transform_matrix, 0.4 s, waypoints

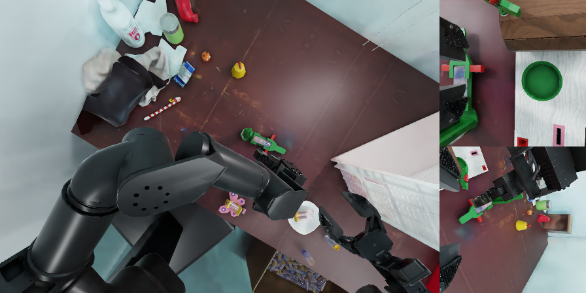R 542 -130 218, 7 88 -48, 100 -8 0, 69. L 497 60 68, 18 17 -97, -46 89 7, 32. Camera 406 224 778, -4 -4 -100, 77 -63 0
right matrix: 0.039 0.997 0.065 0.542 0.474 -0.076 0.877 -0.130 0.880 -0.003 -0.476 0.218; gripper: 0.069
left matrix: -0.870 -0.460 0.178 0.497 -0.435 0.885 0.165 0.060 -0.234 0.066 -0.970 0.068; gripper: 0.032

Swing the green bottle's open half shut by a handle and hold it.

right matrix: 0.037 0.997 0.074 0.542 0.482 -0.082 0.872 -0.132 0.875 0.004 -0.484 0.217
left matrix: -0.876 -0.447 0.183 0.498 -0.420 0.892 0.167 0.060 -0.238 0.070 -0.969 0.067; gripper: 0.033
